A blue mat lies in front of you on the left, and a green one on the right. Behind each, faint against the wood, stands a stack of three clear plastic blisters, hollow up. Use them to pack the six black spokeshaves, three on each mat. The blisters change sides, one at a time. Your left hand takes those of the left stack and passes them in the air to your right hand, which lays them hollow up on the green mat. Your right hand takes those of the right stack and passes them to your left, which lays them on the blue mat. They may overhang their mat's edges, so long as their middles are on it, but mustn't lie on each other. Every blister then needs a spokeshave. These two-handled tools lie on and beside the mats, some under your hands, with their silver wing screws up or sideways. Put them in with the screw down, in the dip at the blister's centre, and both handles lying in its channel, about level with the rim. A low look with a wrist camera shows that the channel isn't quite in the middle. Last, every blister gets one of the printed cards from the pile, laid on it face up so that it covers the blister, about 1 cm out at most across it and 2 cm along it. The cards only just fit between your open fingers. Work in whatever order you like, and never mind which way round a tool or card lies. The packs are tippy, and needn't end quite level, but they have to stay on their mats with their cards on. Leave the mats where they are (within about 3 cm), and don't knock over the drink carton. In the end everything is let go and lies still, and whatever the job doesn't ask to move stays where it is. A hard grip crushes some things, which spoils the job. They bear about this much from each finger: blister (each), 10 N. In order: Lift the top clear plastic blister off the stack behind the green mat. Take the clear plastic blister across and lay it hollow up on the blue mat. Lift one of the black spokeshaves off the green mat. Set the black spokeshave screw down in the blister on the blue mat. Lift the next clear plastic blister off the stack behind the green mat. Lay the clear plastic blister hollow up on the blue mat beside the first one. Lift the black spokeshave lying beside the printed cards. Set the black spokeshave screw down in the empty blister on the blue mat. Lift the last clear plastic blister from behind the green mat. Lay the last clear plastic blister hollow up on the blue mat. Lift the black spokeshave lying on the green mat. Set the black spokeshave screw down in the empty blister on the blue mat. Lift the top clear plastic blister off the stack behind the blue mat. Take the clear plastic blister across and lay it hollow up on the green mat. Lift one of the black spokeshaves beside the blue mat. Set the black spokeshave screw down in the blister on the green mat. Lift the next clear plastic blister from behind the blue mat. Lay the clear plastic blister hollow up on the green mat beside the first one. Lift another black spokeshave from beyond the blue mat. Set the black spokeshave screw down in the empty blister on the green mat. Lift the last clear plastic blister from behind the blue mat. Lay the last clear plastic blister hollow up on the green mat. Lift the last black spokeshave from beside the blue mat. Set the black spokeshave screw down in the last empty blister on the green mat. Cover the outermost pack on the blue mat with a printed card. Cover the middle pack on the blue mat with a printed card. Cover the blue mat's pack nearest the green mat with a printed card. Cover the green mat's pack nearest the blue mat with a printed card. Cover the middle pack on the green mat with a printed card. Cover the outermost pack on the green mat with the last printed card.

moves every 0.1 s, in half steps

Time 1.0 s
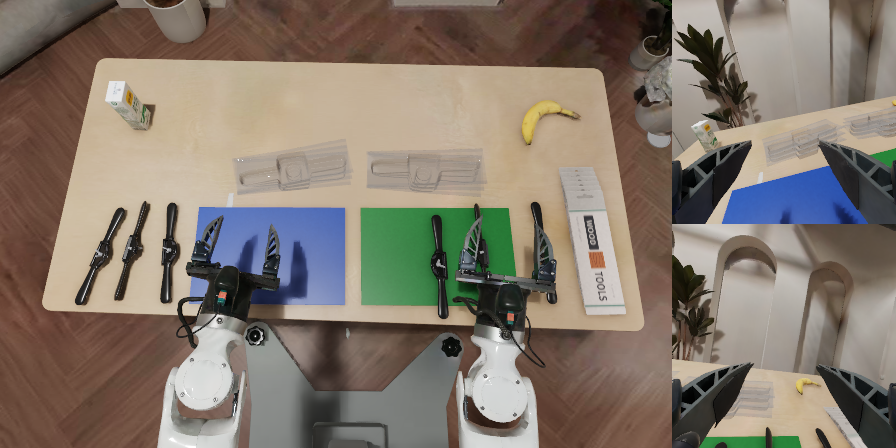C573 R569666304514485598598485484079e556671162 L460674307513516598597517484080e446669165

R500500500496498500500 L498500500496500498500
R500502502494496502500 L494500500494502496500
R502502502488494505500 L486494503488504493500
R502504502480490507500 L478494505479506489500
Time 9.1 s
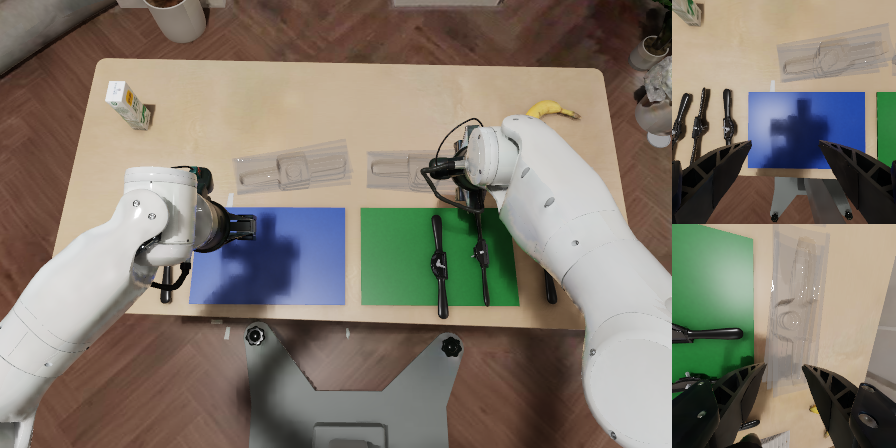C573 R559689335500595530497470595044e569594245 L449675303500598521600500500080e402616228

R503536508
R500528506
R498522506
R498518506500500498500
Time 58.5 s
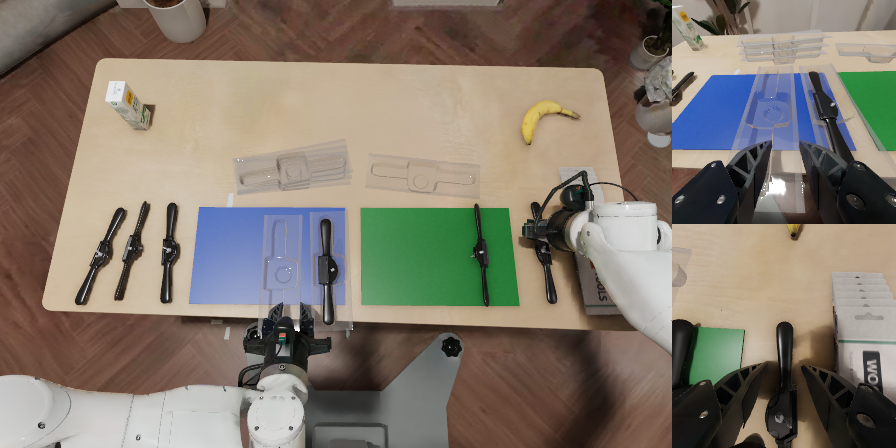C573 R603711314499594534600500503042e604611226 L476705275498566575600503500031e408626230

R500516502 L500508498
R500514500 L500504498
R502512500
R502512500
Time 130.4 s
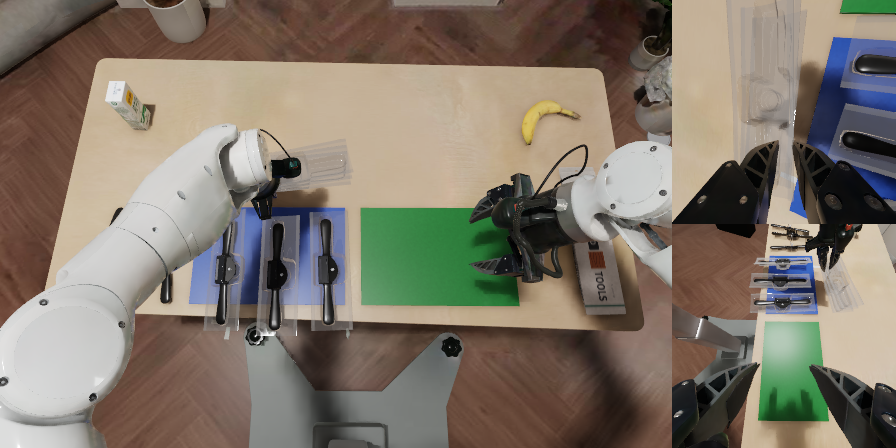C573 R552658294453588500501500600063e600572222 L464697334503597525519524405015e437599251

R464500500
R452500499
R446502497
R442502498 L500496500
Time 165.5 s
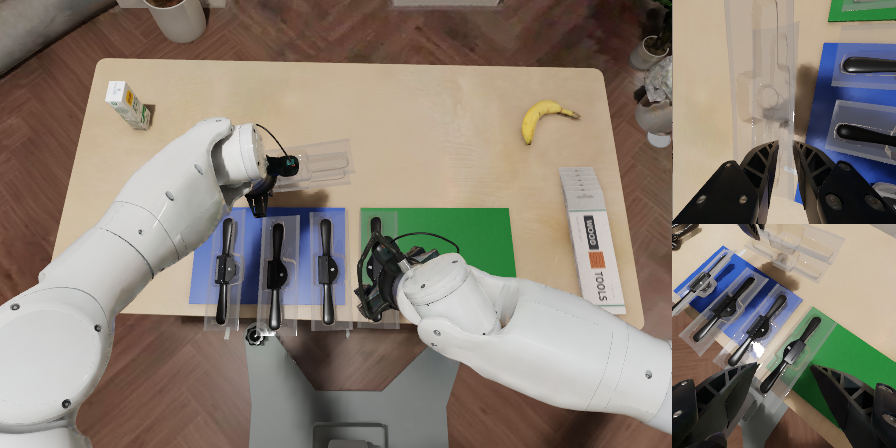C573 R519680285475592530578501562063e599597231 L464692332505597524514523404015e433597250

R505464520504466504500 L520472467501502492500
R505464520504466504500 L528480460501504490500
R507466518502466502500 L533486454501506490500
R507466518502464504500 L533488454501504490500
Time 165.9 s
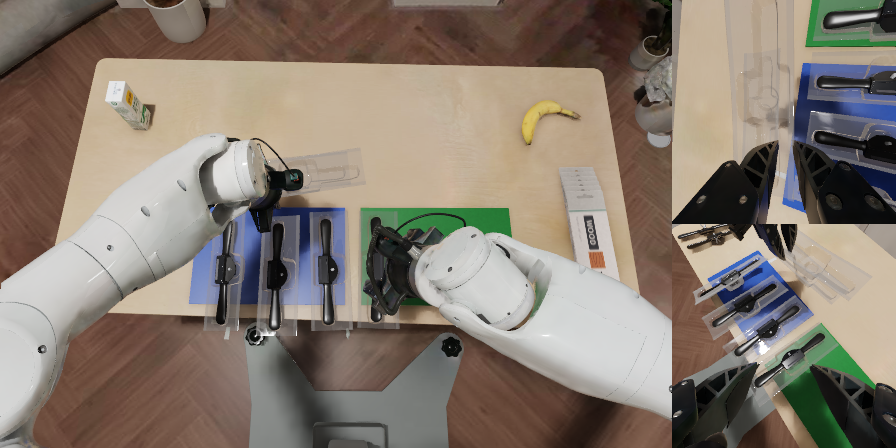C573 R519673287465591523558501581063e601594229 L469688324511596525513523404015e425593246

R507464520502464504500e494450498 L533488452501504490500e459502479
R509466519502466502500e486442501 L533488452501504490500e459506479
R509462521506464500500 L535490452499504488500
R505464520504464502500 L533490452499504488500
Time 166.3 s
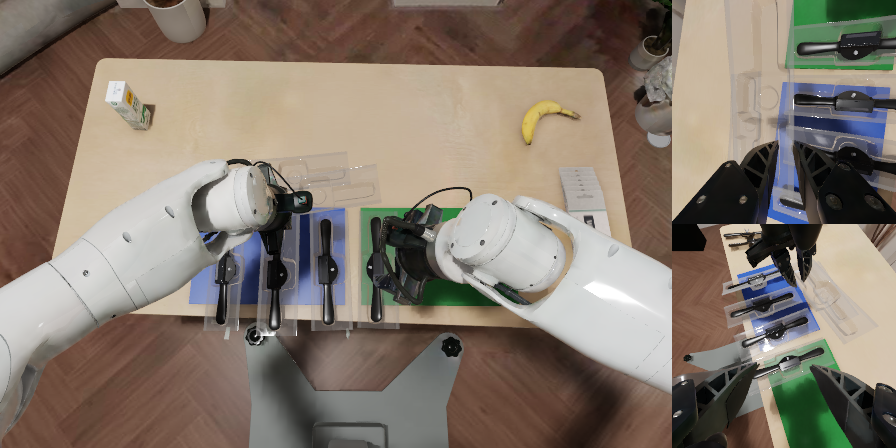C573 R519667290458590513534502594063e599586229 L476686314519595525512523403015e417593242

R505466518502464502500 L531488454501504490500
R505466520504464502500 L531488452501504490500
R505468520504464502500 L533488452501506490500
R503468518502464502500 L531488452501506490500
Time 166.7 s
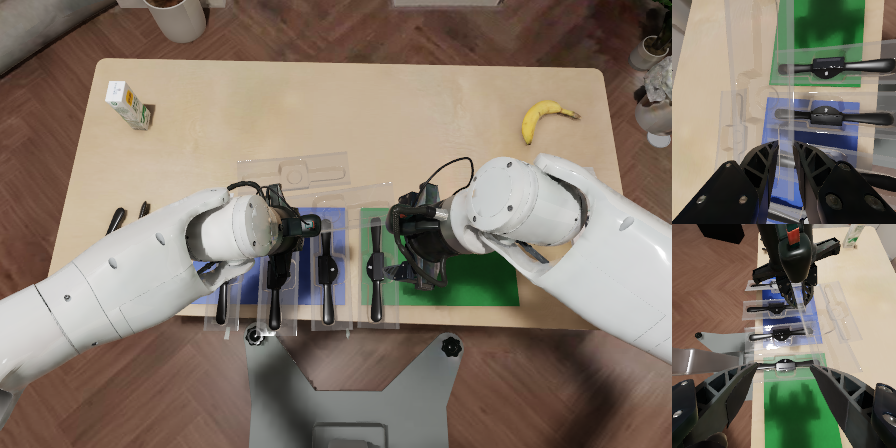C573 R520660292453588502506501600063e595582231 L482684305527593525510523403015e412593239

R503482512502480500500 L531488452501504490500
R503494508 L531488452501504490500
L531490454499504490500
L527492458499504490500e479516483
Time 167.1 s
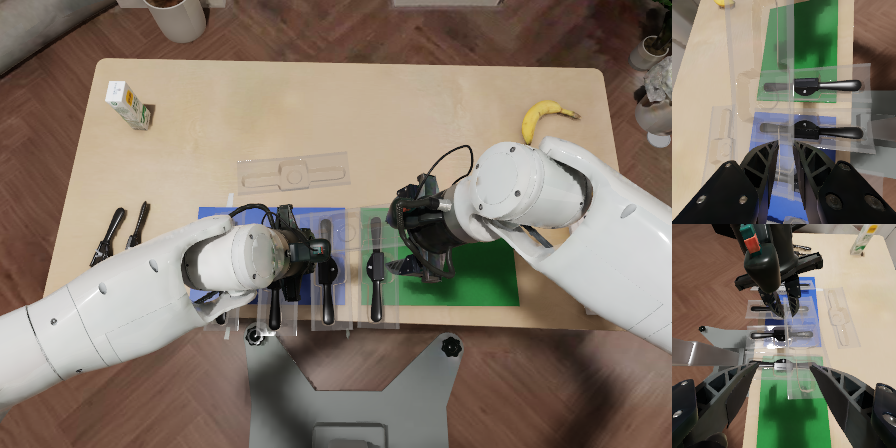C573 R520658294453588500501500600063e594581232 L489682296534591524509523403015e408594236

L516494473500502494500e485516487
L513496477500500496500
L515494479502502496500
L513496479500502494500
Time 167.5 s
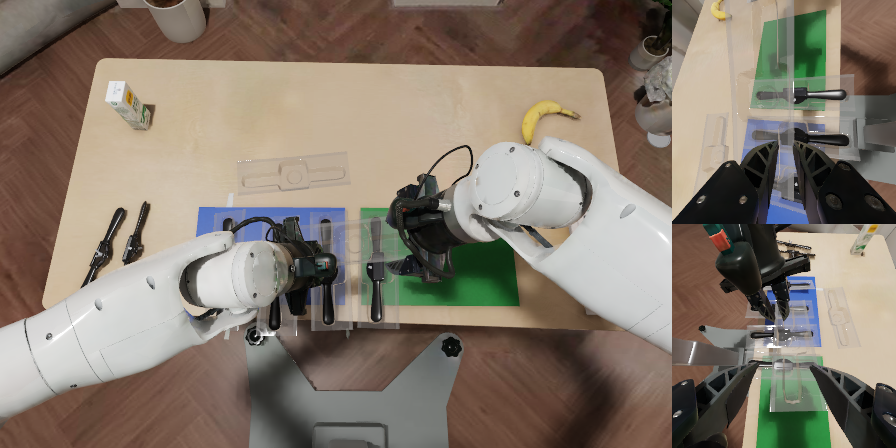C573 R520658294453588500501500600063e594581232 L492681291538589524508523403015e406596234

L507498488
L505498492
L507496490502500498500
L505496490
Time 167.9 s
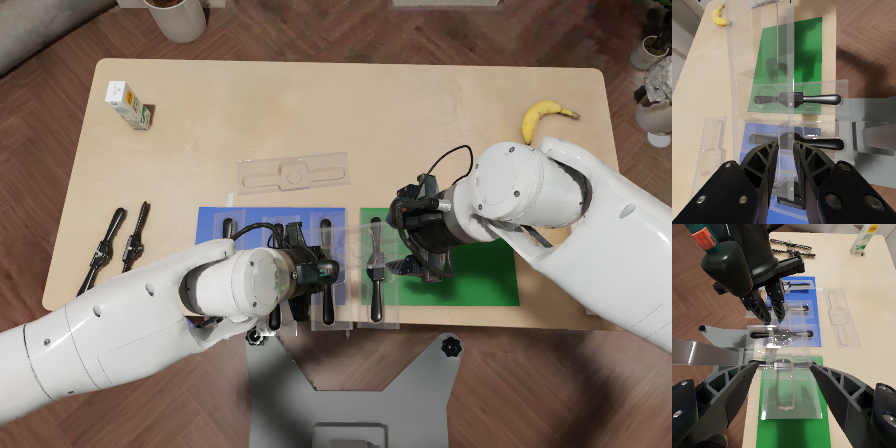C573 R520658294453589500501500600063e594581232 L494680289539589524508523403015e405597233

L503498490
L503498492500500498500
L505498492
L505498492500500498500
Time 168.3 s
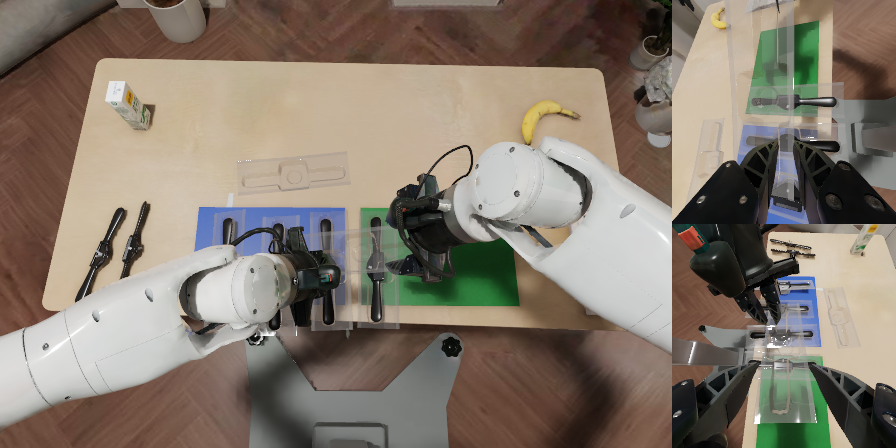C573 R520658294453589501501500600063e594581232 L495680287540588524508523403015e404597232

L502498496
hold
hold
hold
R500504504500500500482
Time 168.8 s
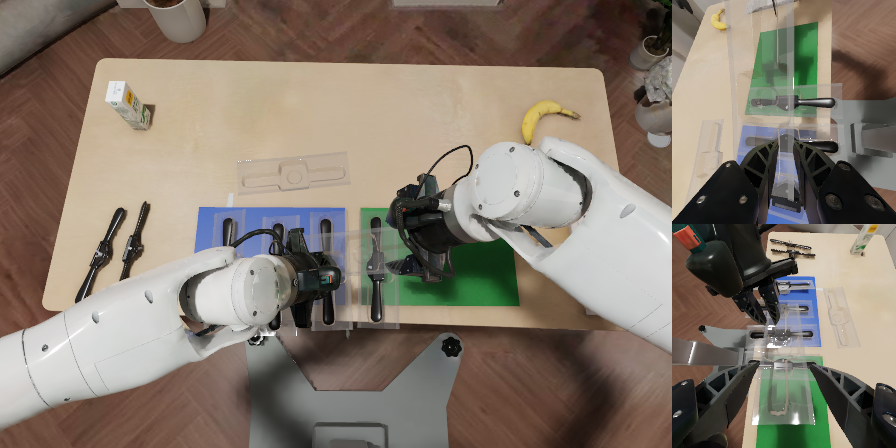C573 R520658294453589501501500600060e593581232 L495680287541588524508523403015e404597232

R501508508500500500482
R503522514498498500490
R505532518
R505524512
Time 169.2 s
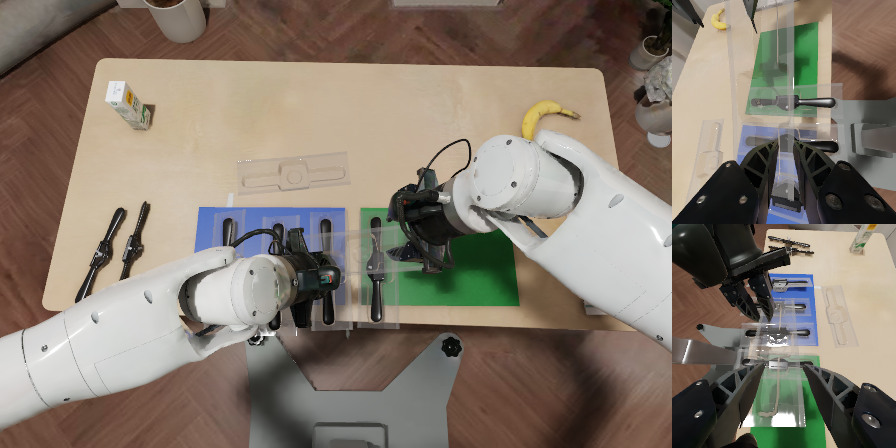C573 R521662297453588500500500600046e591582234 L495680287541588524508523403015e404597232

R504522506498500498500
R505524508
R506526506
R504516502
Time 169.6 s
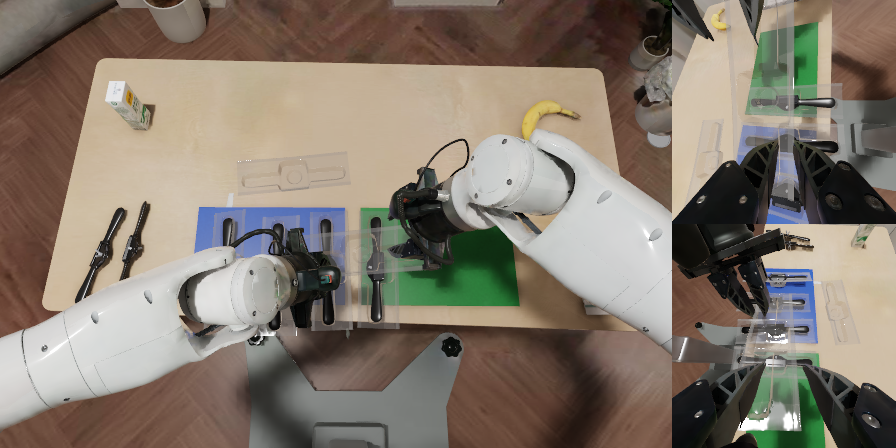C573 R522665299454589500500500600046e590584235 L495680287541588524508523403015e404597232

R502512500
R504514500
R504514498
R504514498
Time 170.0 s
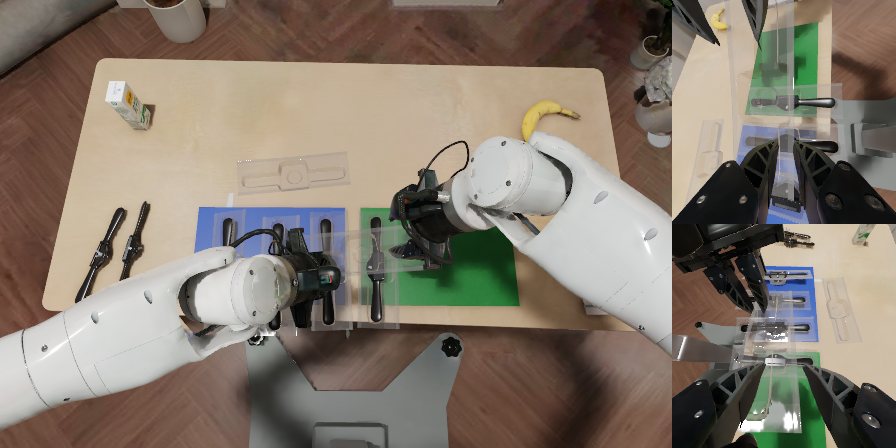C573 R523667299454589500500500600046e590585235 L495680287541588524508523403015e404597232

R504512498
R504514498
R506514500
R506510500
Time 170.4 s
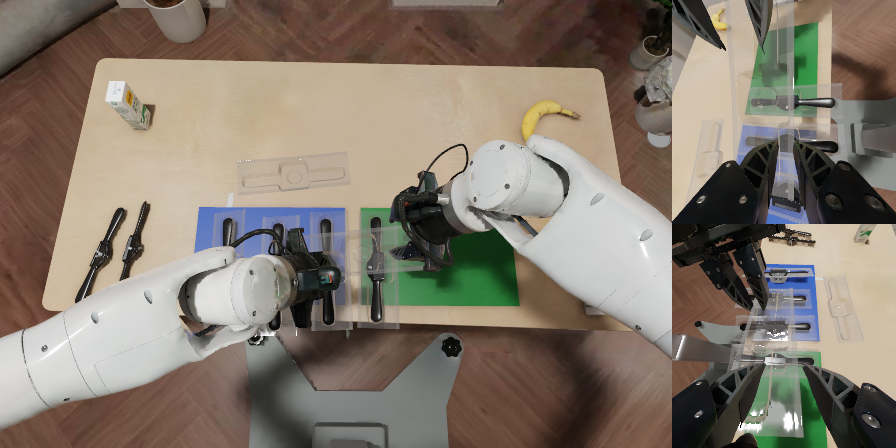C573 R523669299454589500499500600046e590586235 L495680287541588524508523403015e404597232

R504506500
hold
hold
hold
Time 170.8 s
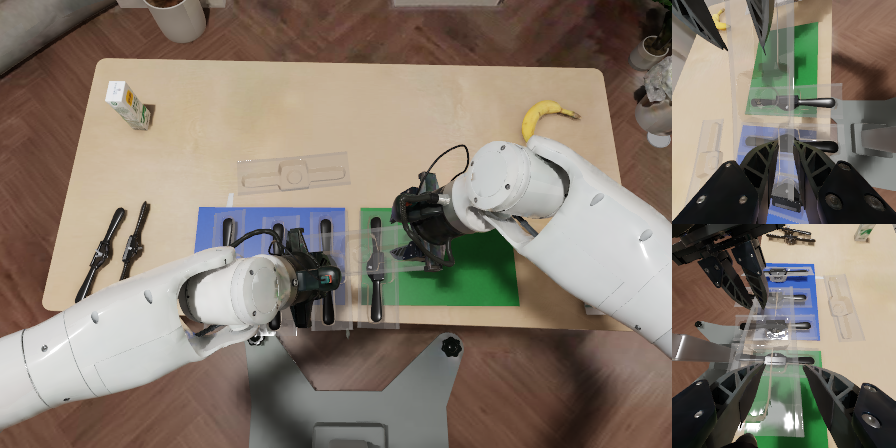C573 R523669299454589499500500600046e590586235 L495680287541588524508523403015e404597232

hold
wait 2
R500500500500500498483
R500500500500500498483
R500500498500500500490
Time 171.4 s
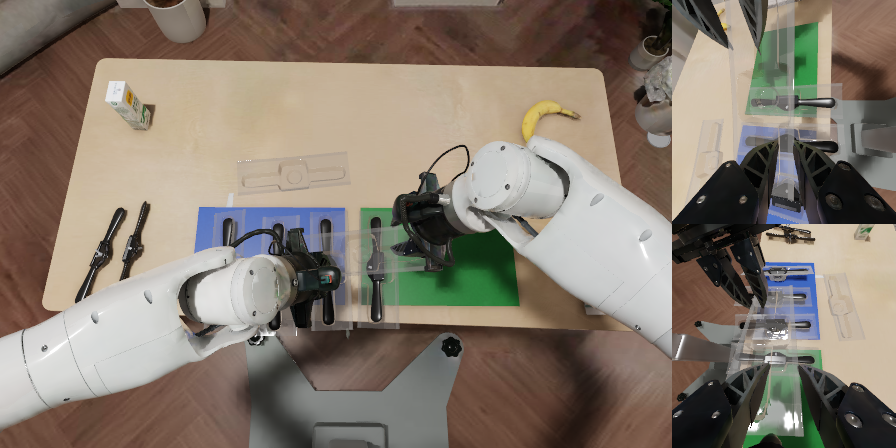C573 R524670299454589500500501600033e590586235 L495680287541588524508523403015e404597232

R498498498
hold
hold
R498498500500500500507
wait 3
L500500500500502500513
L500500500500502500513
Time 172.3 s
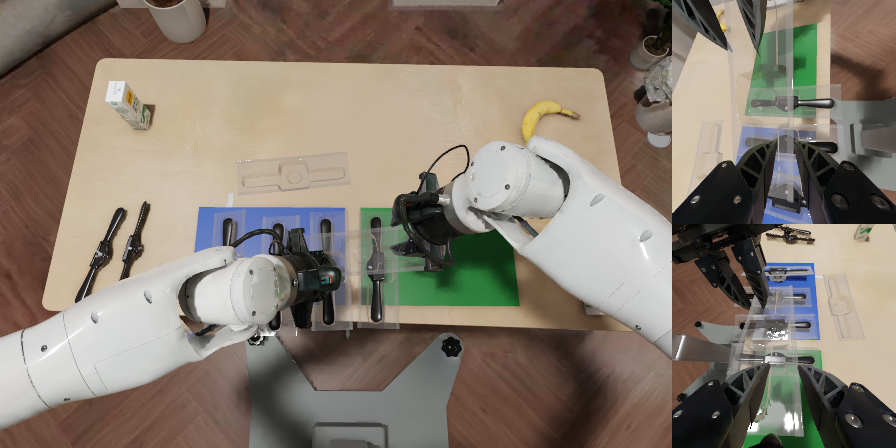C573 R524669299454589500500501600032e590586235 L495680286541588524508523403023e404597232

L498502500500500500508
hold
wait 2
L498496498
L496490496
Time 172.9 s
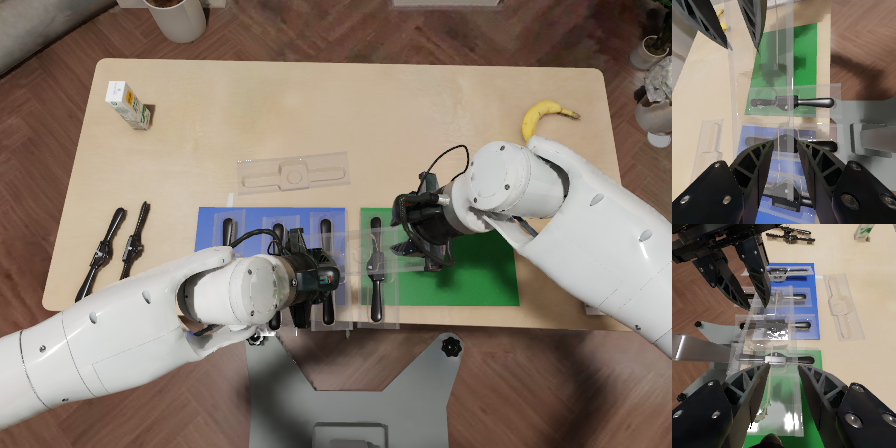C573 R524669299454589500500501600032e590586235 L494680286541588524508523403027e404597231

R502500500 L484476495500498500500
L474468494
R512496499 L462472498500492500500
R522492499 L454480501500488498500
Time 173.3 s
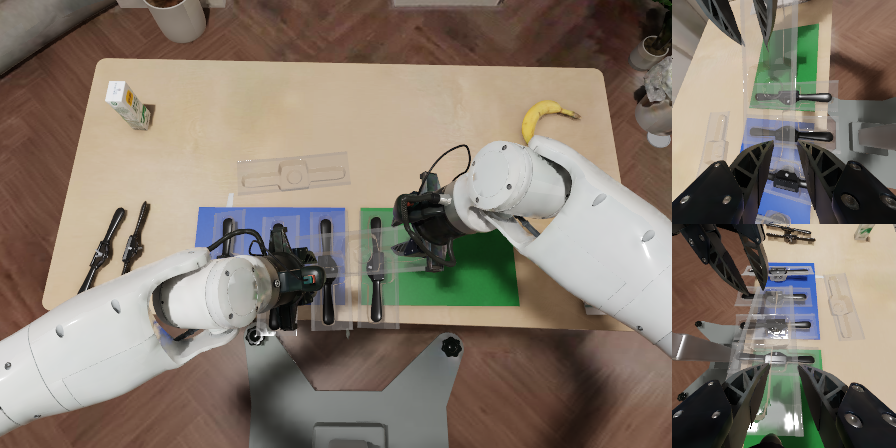C573 R525669299454589499500501600032e591586235 L488675286540588525512522403027e399595227

R534492498502506500500 L448494501498486498500
R538494496502510502500 L446506505496484498500
R534502492504520504500 L446510507496484498500
R529508488504528506500 L446512507496484498500
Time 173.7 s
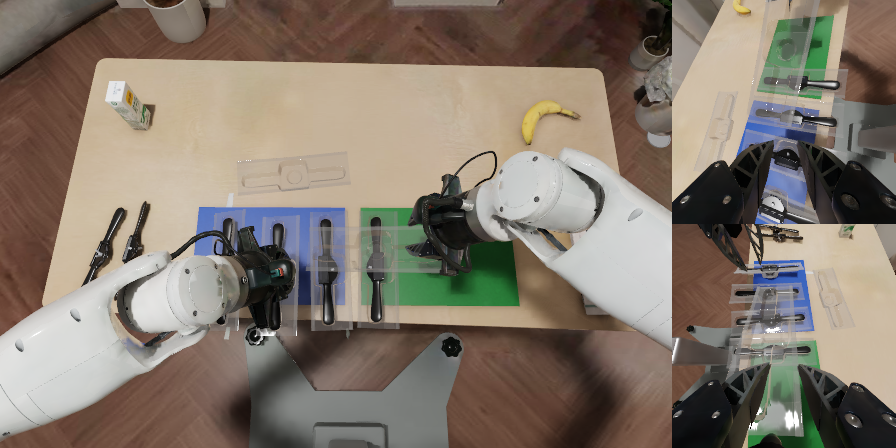C573 R531668298454588507511498599032e598586230 L477675287538588528523520405027e394596220

R523512479505530508500 L446512505496484498500
R519514481506534508500 L444512506496484498500
R515516477505536508500 L444512508496484498500
R514520475505534508500 L444514508496482498500
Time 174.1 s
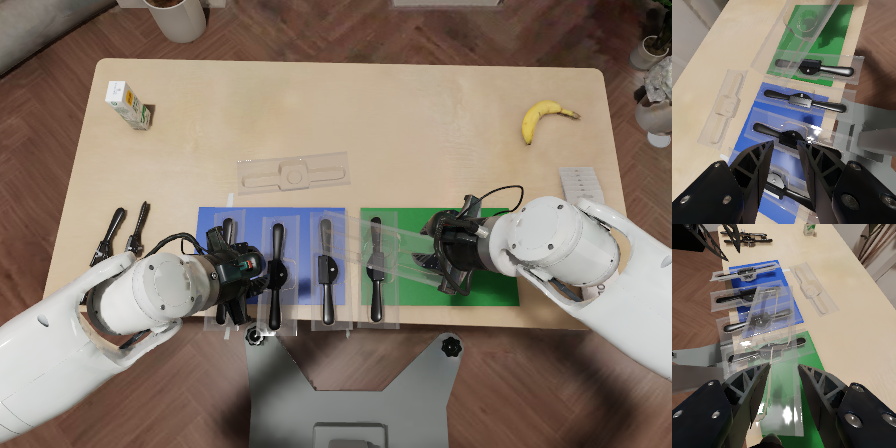C573 R534671295453585524535494593032e608589221 L466678288536588530534517407027e391598214

R514522475505534508500e545542453 L446514507496482498500
R516522473505536508500e541544453 L446512505496484500500
R514524471503536510500 L444512508496484500500
R514524473503534508500 L444512508496482498500
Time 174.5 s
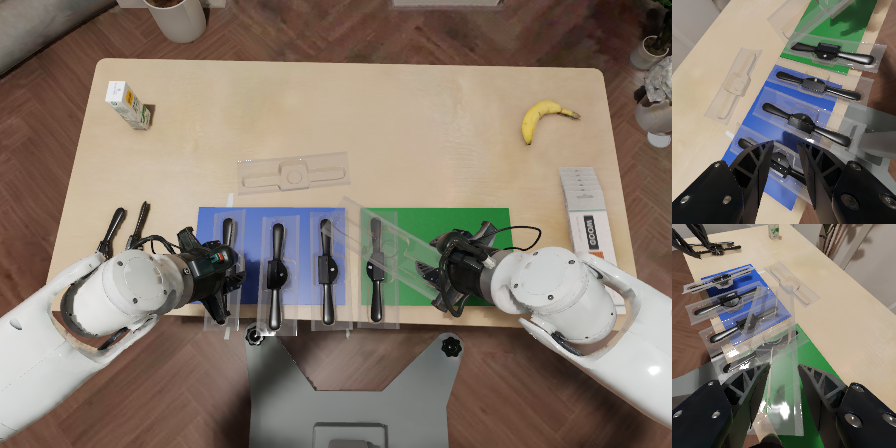C573 R537674292457581540559492580032e615596213 L454680290533589531545515412027e389599209

R514522473505534508500 L444512508498482498500
R514522473505534508500 L444512508498484498500
R514524473505534508500 L444514506496484498500
R514524475505536508500 L444514508496484498500
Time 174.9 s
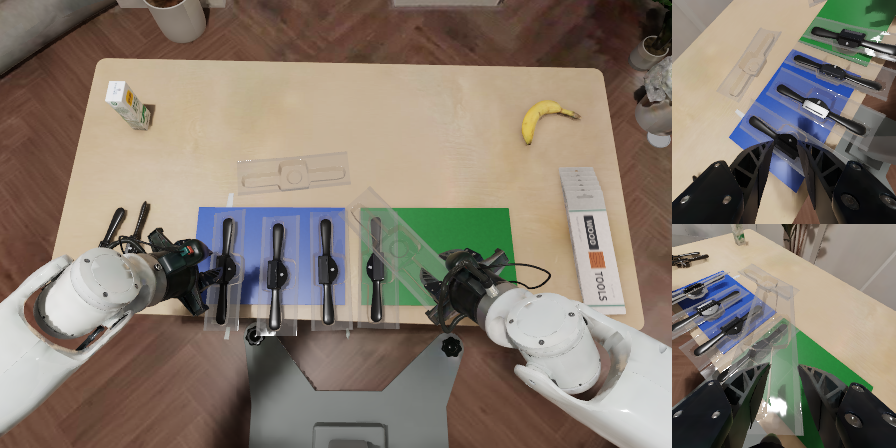C573 R541678288466577554578491562032e618601207 L443683291530589533555513417027e387600204

R512526473505536508500 L446512507496484498500
R512526473505534508500 L444512508496482498500
R512534471503534508500e505532486 L444512506496482498500
R514540469503534508500e501536492 L444514506496482498500
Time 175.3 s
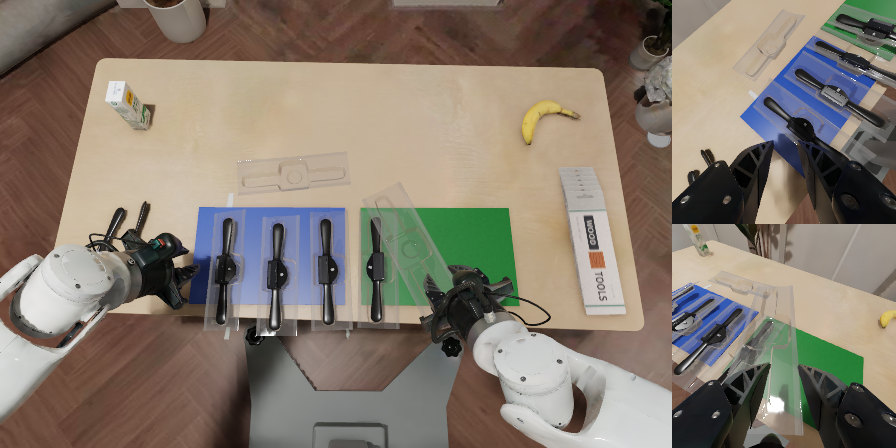C573 R544682285478572566592493539032e619606205 L432685293527590534564510424027e386600202

R514550467503534510500 L444512508496484498500
R514554467503534508500 L444512508498484498500
R510552469502532506500 L444512508498482498500
R504544472500528506500 L444514506496482500500
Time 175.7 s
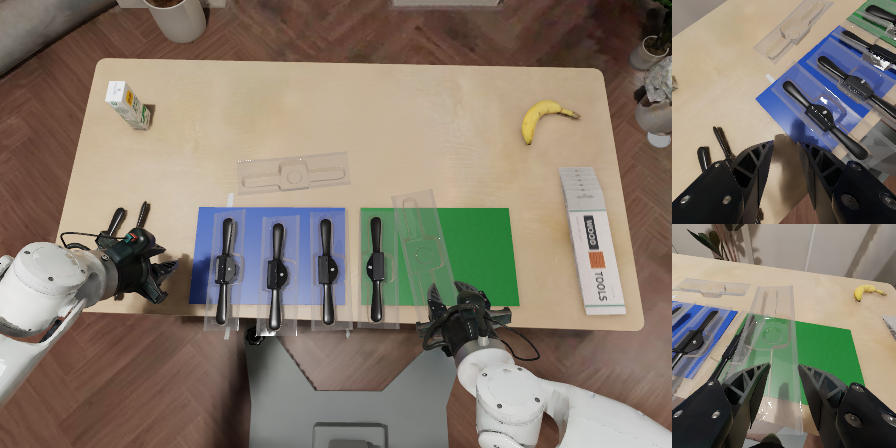C573 R548690281492568573599497514032e618612206 L421688294523591535573508432027e386601200

R501534478500520504500 L444512508496484500500
R501526484500516504500 L442512508496484498500
R503520490500512504500 L444514508496484498500
R503518492500508502500 L444514508496482498500
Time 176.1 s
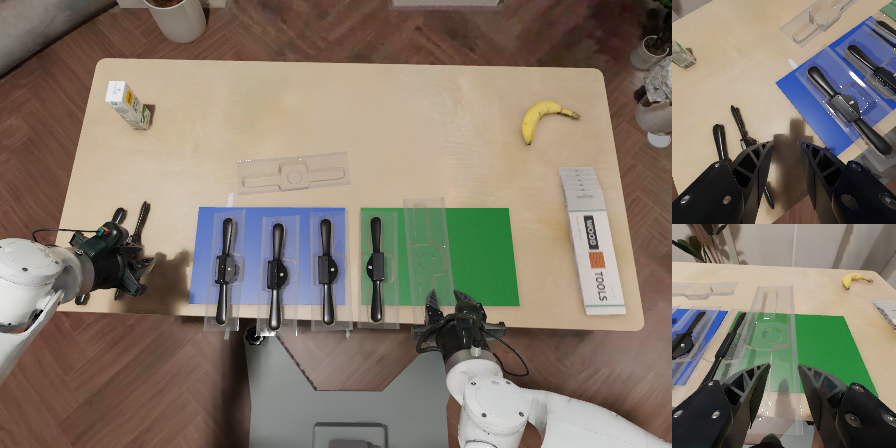C573 R548693279498567574600500503032e616615209 L409690296520591535581505441027e386601200

R503514492500508500500 L446512507498484498500e500512500
R503514492500508500500 L446512507498484498500e500512502
R502512494 L444516504496482498500
R502508496 L444514506496484500500
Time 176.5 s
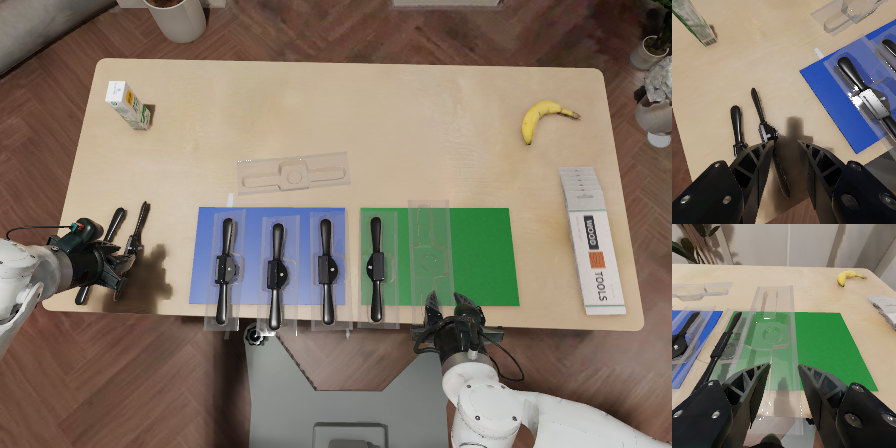C573 R548695278501566575600500499032e615617210 L397693297516592536587504451027e386603201

R502506496 L446510509496484500500
R502504496 L448512507496484498500
R502504496 L448514507496484498500
R502504498 L452512507498486498500
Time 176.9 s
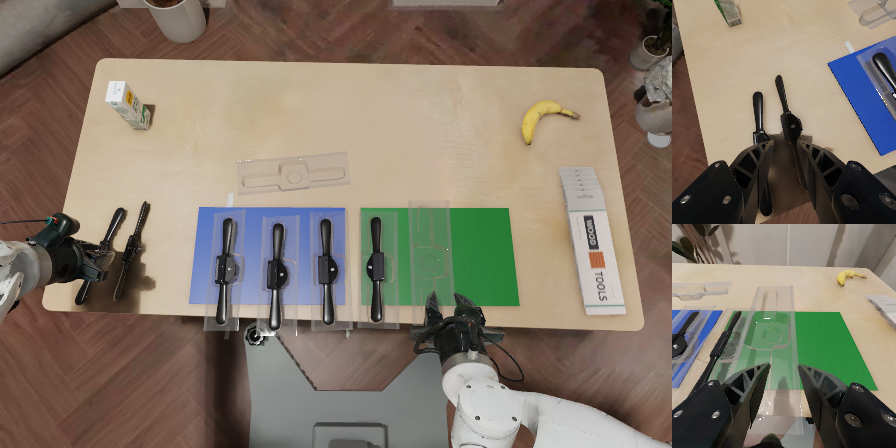C573 R548695278501566575600500499032e615617210 L387695299513593535592502461027e387603204

L468508504498490498500
L474506504498492500500
L478506505498492500500
L478506503498494498500
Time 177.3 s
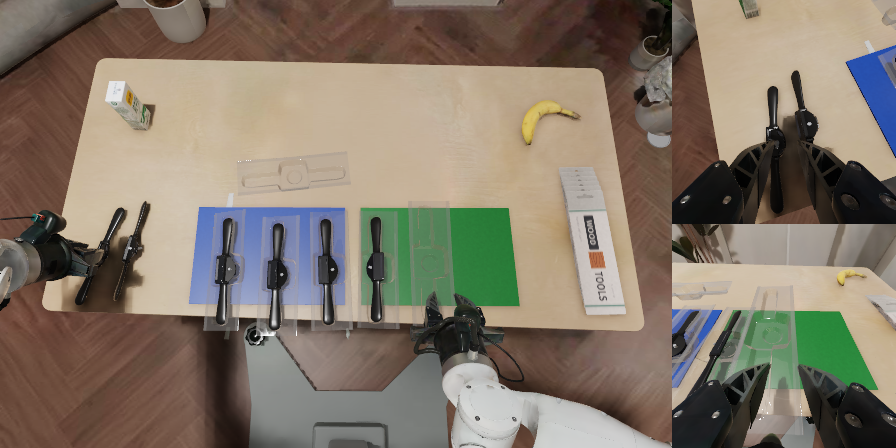C573 R548695278501567575600500499032e615617209 L381696300511593535594501467027e388604206

L488504501
L488504503500496500500
L490504503
L490502503500496500500
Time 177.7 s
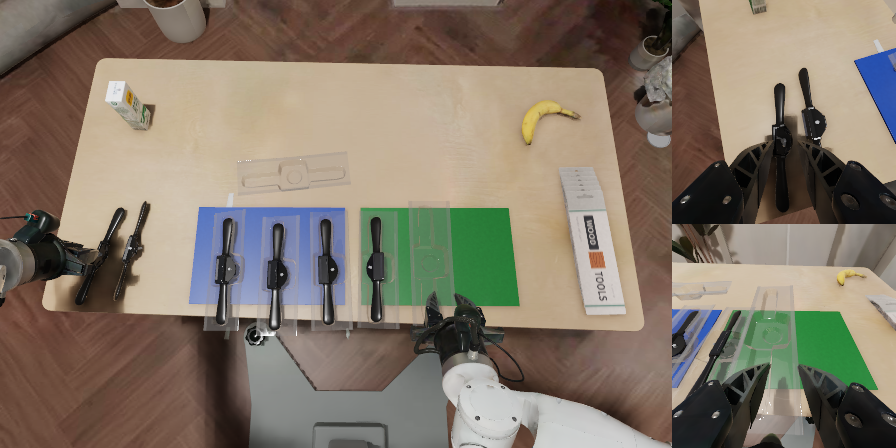C573 R548695278501567575600500499032e615617209 L378697300511593535595501469027e388604207

L492502503
L492502503498496500500
L492502503
L492502503
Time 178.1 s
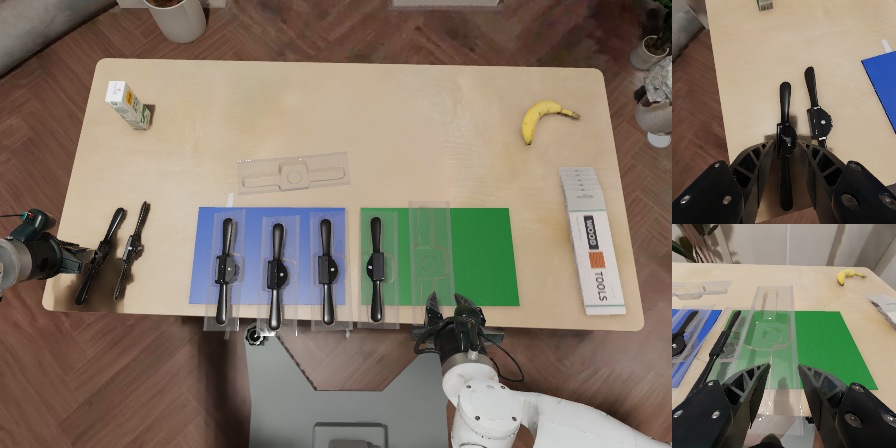C573 R548695278501567575600500499032e615617209 L376697300510593534596501471027e389604208

L496502502
hold
hold
hold
hold
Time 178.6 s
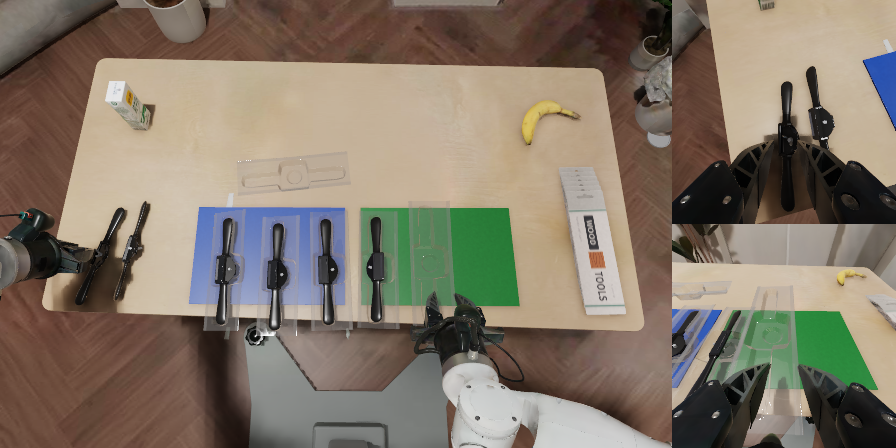C573 R548695278501567575600500499032e615617209 L376697300510593534596501471027e389604209

R500506498 L502504504500498500515
R500510498500500502500 L505506508500498500515
R498520496498498504500 L507512516500500498508
R500528496 L510516523
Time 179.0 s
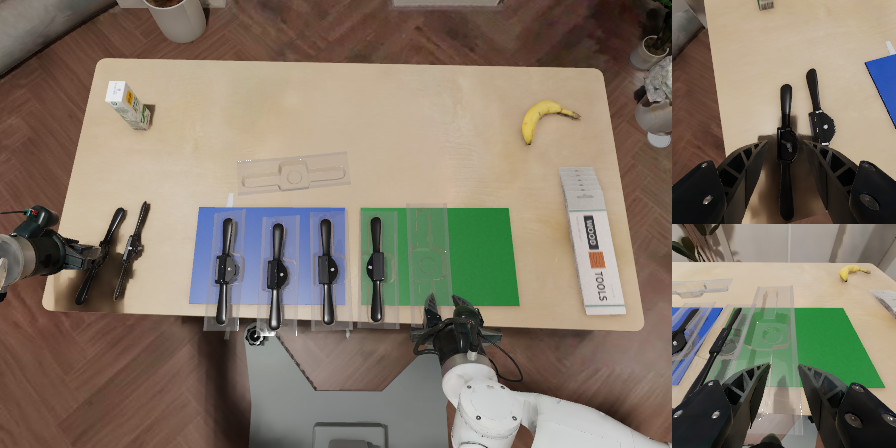C573 R548698277499567574600502499032e615618209 L377699303510593534596500472042e390605212

R504532496500500502500 L512522531
R500532494 L512528535498500500500
R500520496 L507518522
R498512498 L505520516
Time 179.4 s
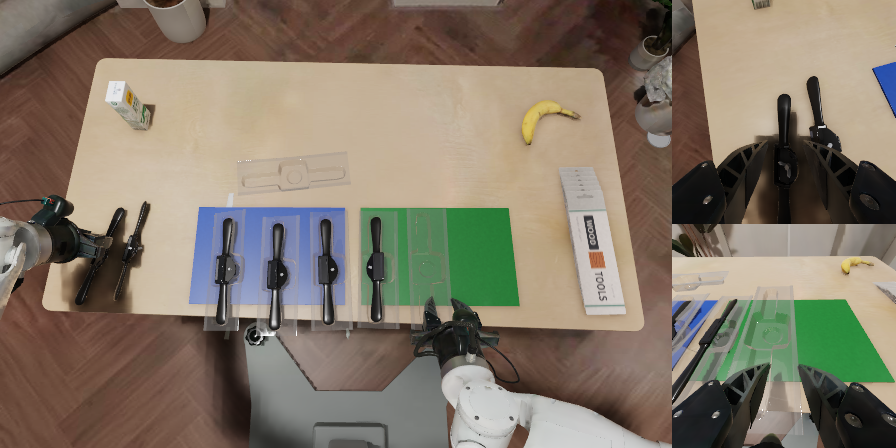C573 R549703277499567574600503499032e614620209 L379703308510594534596500472042e394608219

R498508500 L505522518
R498508498 L509520513
R498506500 L503518508
R498506500 L501518508
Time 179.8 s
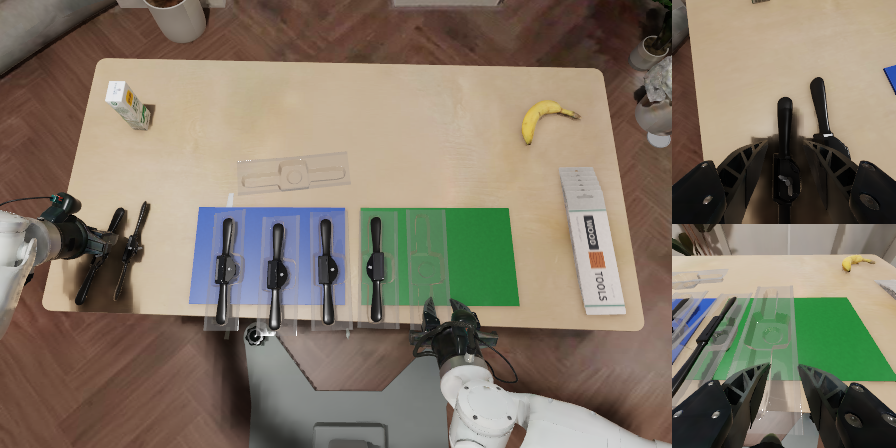C573 R549705277499567574600503499032e614621210 L380707311510594533596500472042e397611223

R498506500 L503514508
R498508500 L502512504
R498508500 L502512504
R498504500 L502510504
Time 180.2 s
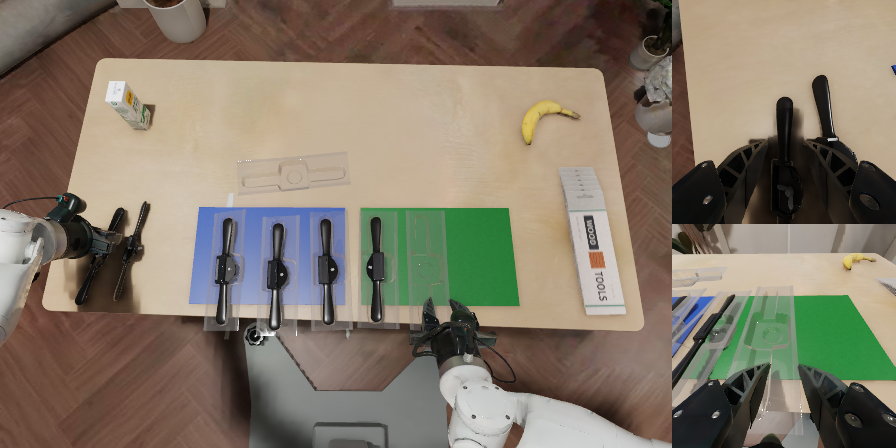C573 R549706277499567574600503499032e613621210 L380710312510594533596500472042e399613225

L502508504
L502508504
L502508504
L502504502
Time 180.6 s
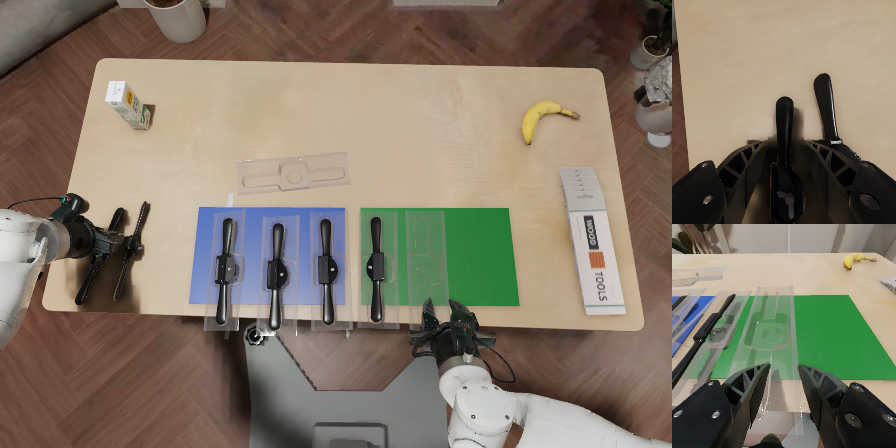C573 R549706277499567574600503499032e613621210 L380712312510594533596500472042e400614226

hold
hold
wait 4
R500500500500500502514 L500500500498500500460
R500500500500500502510 L500500500498500502460
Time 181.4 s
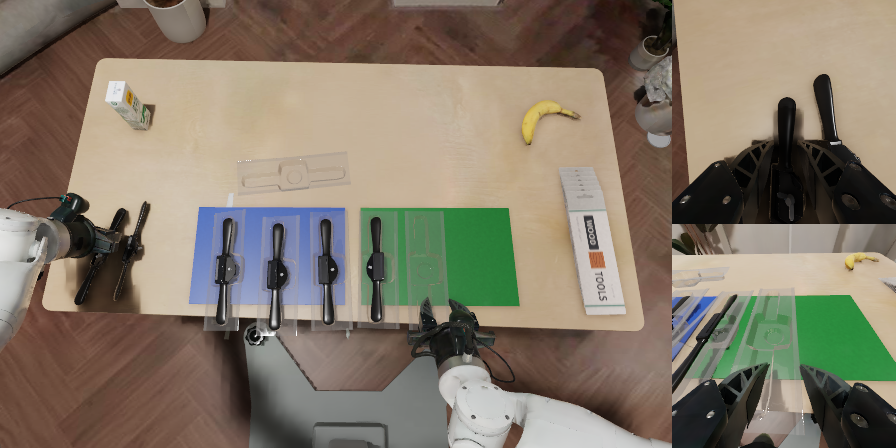C573 R548706277498567574600503500040e613621210 L380712312510594533596500472026e400614226

R504500500498502500505 L500500500500500502473
L500500500500500500477
L498500500498500500477
L500500500500500500477
